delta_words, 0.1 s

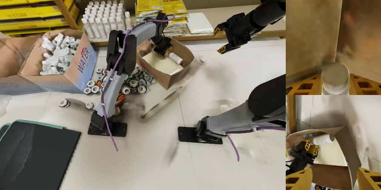R 300 298 387, -16 89 43, 30 46 -84, 50. L 139 490 559, 54 83 16, 65 -53 55, 27. Camera 482, -4 89 45, 100 5 0

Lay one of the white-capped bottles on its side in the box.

R left 1 up 1 near 1 tipaway 0 L right 3 down 6 near 10 tipnear 2 cw 1 tipleft 1 close 27
